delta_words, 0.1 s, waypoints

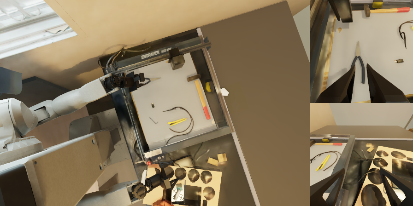R 106 937 -321, 88 36 31, 33 0 -94, 89. L -67 1006 175, 70 70 14, 20 -1 -98, 29. Camera 1068, 0 100 5, 100 0 0

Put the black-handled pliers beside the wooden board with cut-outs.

R right 0 L left 2 down 9 away 4 tipaway 0 open 39
